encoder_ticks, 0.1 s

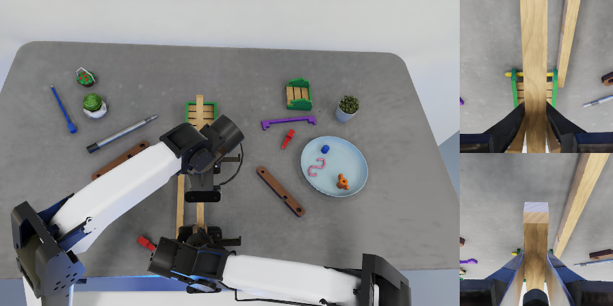R joints 75 98 68 -45 40 -113, 210 9 106, 65 1 -76, -3 100 -1, 16. L joints -48 112 107 -66 -20 134, 349 14 169, 42 1 -91, -4 100 -1, 16. Camera 3 -1 842, 48 -7 -88, -1 -100 8
2900,3165,2823,1539,2505,757,16,1504,3325,3269,1292,1822,3573,16

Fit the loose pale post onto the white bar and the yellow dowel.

2900,3162,2823,1541,2499,759,0,1504,3325,3269,1291,1822,3574,30
